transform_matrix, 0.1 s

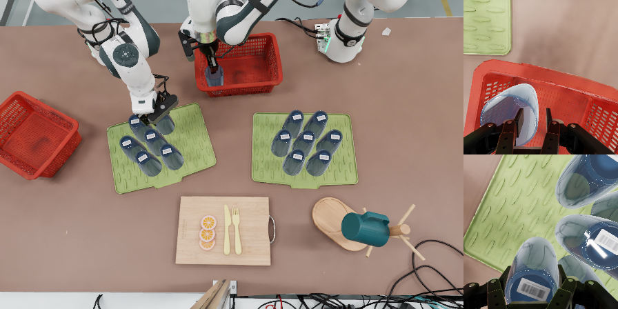R 378 -244 95, 0 0 -100, 74 -67 0, 68. L 163 -48 116, 1 1 -100, -95 -32 -1, 36. Camera 891 64 1040, -35 -3 -93, 0 100 -3
right matrix: 0.673 0.740 0.004 0.378 0.740 -0.673 0.000 -0.244 0.003 0.003 -1.000 0.095; gripper: 0.068
left matrix: 0.323 -0.946 0.009 0.163 -0.946 -0.323 0.006 -0.048 -0.003 -0.010 -1.000 0.116; gripper: 0.036

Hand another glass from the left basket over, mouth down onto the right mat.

right matrix: 0.676 0.737 -0.004 0.378 0.737 -0.676 0.001 -0.243 -0.002 -0.003 -1.000 0.087; gripper: 0.027
left matrix: 0.324 -0.946 0.002 0.161 -0.946 -0.324 0.006 -0.048 -0.005 -0.004 -1.000 0.108
